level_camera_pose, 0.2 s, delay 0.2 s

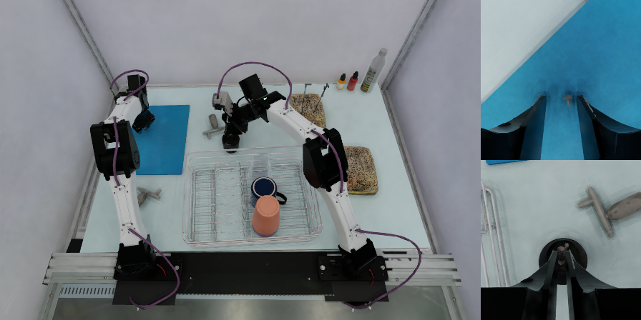R -72 852 623, -79 61 6, 9 3 100, 6. L -410 929 707, -41 85 34, 68 3 73, 34. Camera 952, -2 86 51, 100 3 0
R482713406421561506509503600006 L397732427459585534568503573034

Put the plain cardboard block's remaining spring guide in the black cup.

R482723406420560507509501600000 L398733428460584537568501573034
